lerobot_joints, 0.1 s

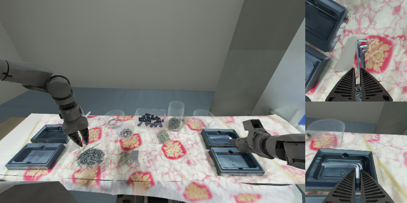R joints -127 -54 29 -135 79 -48 -36, 195 -401 28, 68 -9 -73, -4 -100 9, 11. L joints -36 60 152 -92 -171 31 49, 199 387 15, -1 2 -100, 53 -85 -2, 15. Base. Camera -233 26 557, 84 -1 -54, -1 -100 0
{"right_j1.pos": -127.3, "right_j2.pos": -53.9, "right_j3.pos": 28.9, "right_j4.pos": -134.7, "right_j5.pos": 79.4, "right_j6.pos": -48.4, "right_j7.pos": -36.3, "right_grip.pos": 9, "left_j1.pos": -35.8, "left_j2.pos": 60.3, "left_j3.pos": 152.2, "left_j4.pos": -92.1, "left_j5.pos": -171.1, "left_j6.pos": 31.4, "left_j7.pos": 49.4, "left_grip.pos": 12, "forward.pos": 0.0, "left.pos": 0.0, "turn_left.pos": 0.0}

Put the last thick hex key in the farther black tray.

{"right_j1.pos": -127.3, "right_j2.pos": -53.9, "right_j3.pos": 28.9, "right_j4.pos": -134.7, "right_j5.pos": 79.4, "right_j6.pos": -48.4, "right_j7.pos": -36.3, "right_grip.pos": 0, "left_j1.pos": -35.8, "left_j2.pos": 61.2, "left_j3.pos": 152.2, "left_j4.pos": -91.1, "left_j5.pos": -170.4, "left_j6.pos": 32.6, "left_j7.pos": 48.2, "left_grip.pos": 12, "forward.pos": 0.0, "left.pos": 0.0, "turn_left.pos": 0.0}
